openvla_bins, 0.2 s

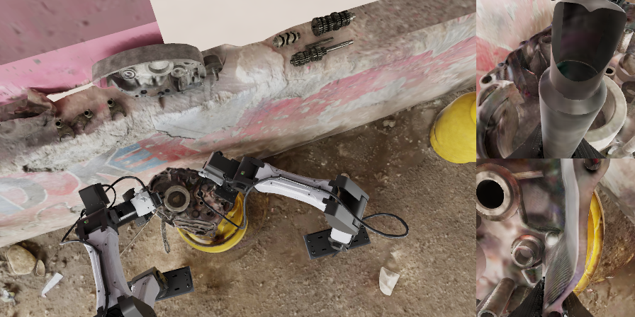R -47 98 1033, -31 27 91, 43 -82 39, 9. L -231 113 953, 65 -30 69, 47 88 -6, 11. Camera 1120, 0 -33 -95

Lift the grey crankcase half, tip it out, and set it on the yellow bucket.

139 123 116 119 109 131 0 140 113 104 121 107 131 0
